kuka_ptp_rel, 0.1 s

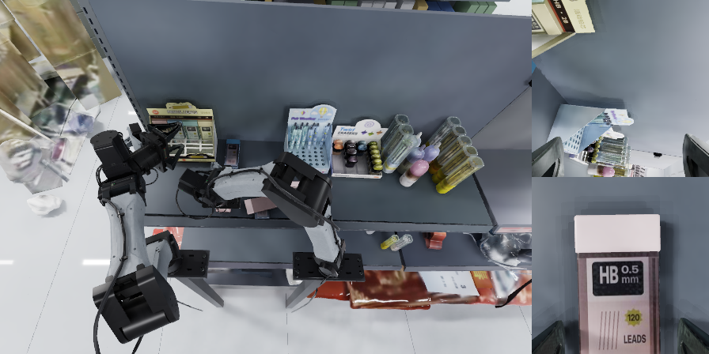R joints 67 113 70 -37 22 64, 212 97 17, 41 1 -91, 1 -100 0, 70. L joints 24 45 32 -9 55 -72, 280 203 246, 81 -54 -22, 18 -12 98, 75. Camera -181 -26 844, 50 -1 -87, 2 -100 3

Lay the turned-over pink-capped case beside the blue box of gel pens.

R: PTP_REL {A1 -0.05, A2 -0.01, A3 0.02, A4 0.08, A5 0.02, A6 -0.04}
R: GRIP(68.4)
L: GRIP(75.1)
